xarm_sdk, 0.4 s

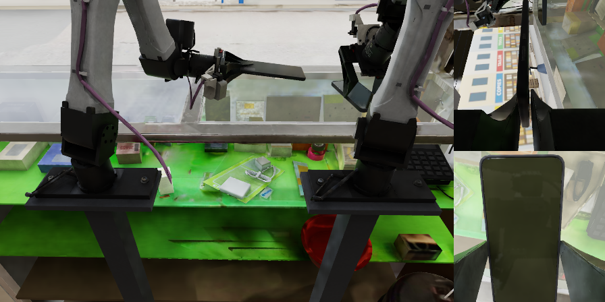R 319 -326 284, 49 11 -87, 18 -98 -2, 77. L 340 -38 340, 0 -99 -12, -2 12 -99, 9. Camera -415 -5 661, 78 3 -62, 3 -100 -1
right.set_servo_cartesian([319.4, -326.0, 284.4, -178.4, -29.8, 9.6])
right.set_gripper_position(752)
left.set_servo_cartesian([339.7, -37.6, 339.8, -97.1, -1.1, 179.9])
left.set_gripper_position(88)

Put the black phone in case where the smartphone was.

right.set_servo_cartesian([350.7, -289.9, 302.3, -178.6, -33.7, 33.9])
right.set_gripper_position(348)
left.set_servo_cartesian([339.8, -37.6, 339.9, -97.1, -1.1, 180.0])
left.set_gripper_position(0)
